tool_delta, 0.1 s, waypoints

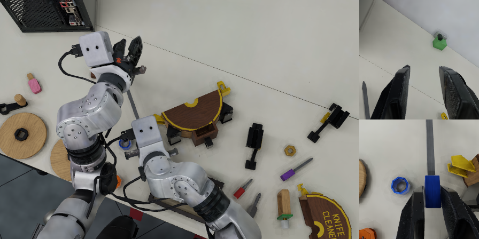R -78 873 234, -28 71 64, 94 7 34, 14. L -95 700 381, 22 34 92, 88 -47 -4, 31. Camera 942, 0 95 30, 100 0 0

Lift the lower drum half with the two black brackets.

R466503533493498495486 L502499500500500500501
